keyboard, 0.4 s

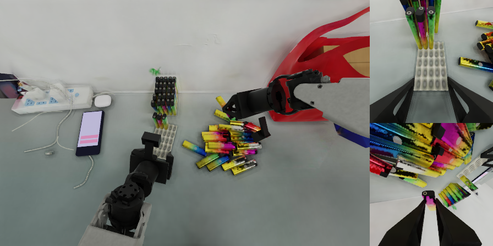R 129 450 263, -53 80 27, -81 -39 -43, 23. L -86 518 143, 15 70 70, 98 1 -22, 69. Camera 532, -1 90 43, 100 1 0

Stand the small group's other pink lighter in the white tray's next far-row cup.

R> a39 r10 s14 k4 j11 x10 L> f2 s2 k1 x4
